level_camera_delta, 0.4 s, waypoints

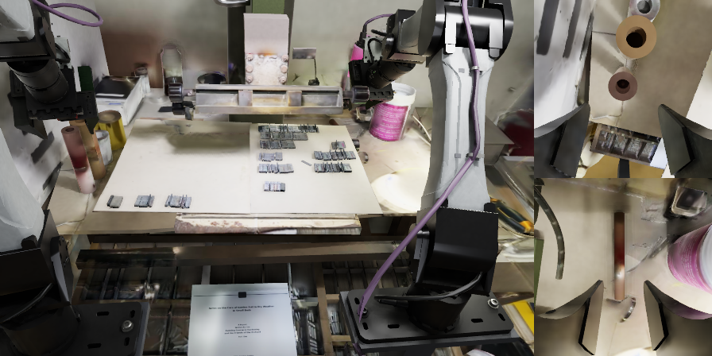R 256 425 866, -23 69 68, 96 4 29, 44. L -354 377 609, -19 78 60, 95 0 31, 75. Camera 544, 3 61 79, 100 -5 0

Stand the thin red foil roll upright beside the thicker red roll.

R502545475475498492501 L500500500500500500501
